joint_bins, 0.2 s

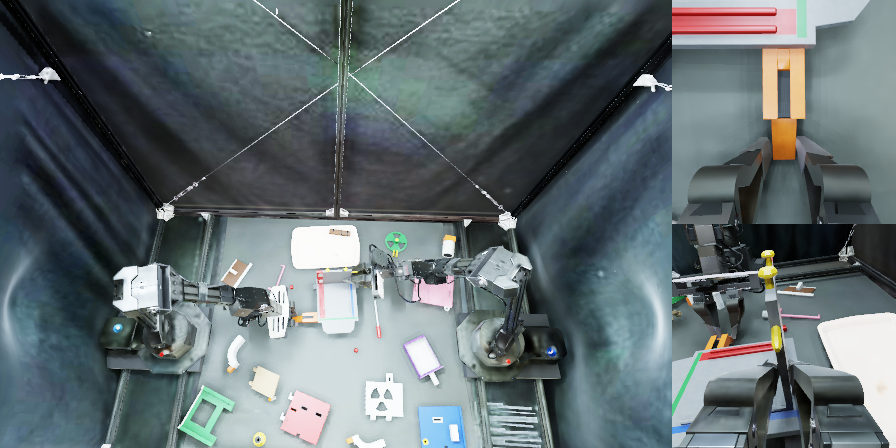R joints -41 20 43 -54 -53 31, 181 -36 84, -4 94 -33, 99 0 -13, 7. L joints 14 7 43 169 -23 19, 65 120 14, -1 -31 -95, -100 -7 3, 18. Camera -212 12 1254, 44 -1 -90, 2 -100 2

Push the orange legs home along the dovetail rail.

128 128 128 129 128 127 0 127 131 124 129 127 126 48
